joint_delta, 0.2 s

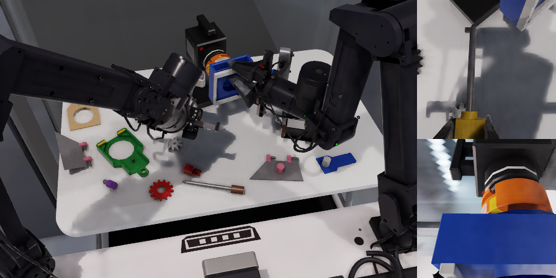R joints 20 115 24 94 -24 89, 369 -96 143, 73 69 0, 2 -1 -100, 27. L joints -49 95 53 -12 -20 -15, 298 26 86, 54 -22 -81, -45 -89 -7, 26. Camera -271 78 698, 64 -12 -76, -19 -98 0

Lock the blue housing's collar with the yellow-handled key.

R500500500500500500488 L521468440624524639488
